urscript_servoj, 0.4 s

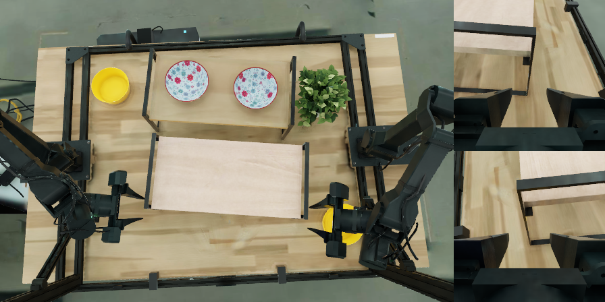R joints 68 82 48 -41 44 -107, -203 -244 119, 9 71 -70, 98 -19 -7, 52. L joints -55 62 26 -16 -32 141, -153 227 105, -10 -74 -67, -100 8 6, 50. Camera -185 -20 1029, 19 0 -98, -5 -100 -1
servoj([1.1889, 1.4327, 0.8367, -0.7070, 0.7603, -1.8620]) # right
rq_move(90) # right
servoj([-0.9660, 1.0813, 0.4578, -0.2824, -0.5628, 2.4674]) # left
rq_move(94) # left

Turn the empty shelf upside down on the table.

servoj([1.1800, 1.4431, 0.8357, -0.7014, 0.7500, -1.9523]) # right
rq_move(94) # right
servoj([-0.9594, 1.0864, 0.4563, -0.2691, -0.5607, 2.5550]) # left
rq_move(95) # left
